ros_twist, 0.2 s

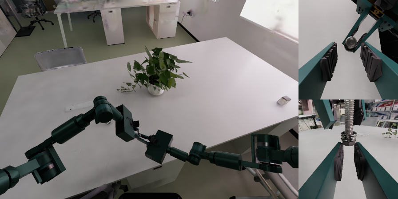R 426 55 121, 47 87 -15, 88 -48 -1, 16. L 430 74 167, 6 -39 -92, -99 -17 1, 35. Base. Camera 59 2 853, 66 0 -75, 0 -100 0

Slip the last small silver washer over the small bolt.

right_twist: {linear: {x: 0.000, y: 0.000, z: 0.000}, angular: {x: 0.00, y: 0.00, z: 0.00}}
right_gripper: {position: 0.000}
left_twist: {linear: {x: 0.008, y: -0.009, z: 0.028}, angular: {x: 0.02, y: -0.01, z: -0.01}}
left_gripper: {position: 0.036}
cmd_vel: {linear: {x: 0.000, y: 0.000}, angular: {z: 0.00}}
